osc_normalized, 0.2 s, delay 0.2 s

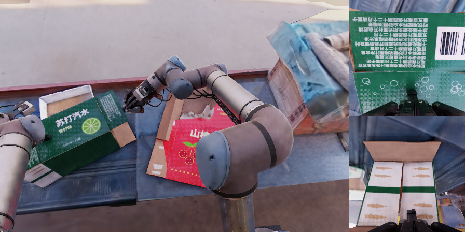R 554 203 172, -36 80 -48, -91 -41 0, 0. L 450 491 193, 15 -32 -94, 91 42 0, 1. Camera 60 25 995, 48 -4 -87, -8 -100 0

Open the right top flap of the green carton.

[-0.015, 0.016, -0.073, 0.032, 0.008, -0.043, 0.99, 0.000, 0.000, 0.000, -0.002, 0.003, 0.001, 1.00]
